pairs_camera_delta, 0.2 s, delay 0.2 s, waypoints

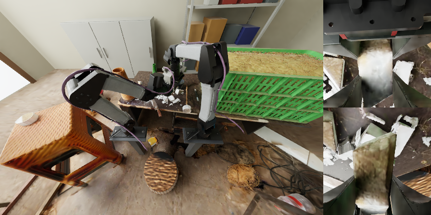R 87 -153 679, 16 52 84, 80 44 -41, 35. L 64 -128 661, 62 -37 69, 77 48 -43, 30. Camera 547, -3 -65 -76

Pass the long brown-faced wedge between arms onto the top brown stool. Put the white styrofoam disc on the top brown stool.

R: position x=+0 y=+1 z=+0 rotation rx=-0.3 ry=+0.2 rz=+0.0 grip=+22 | L: position x=+0 y=+2 z=+0 rotation rx=+0.1 ry=-0.1 rz=-0.3 grip=-5
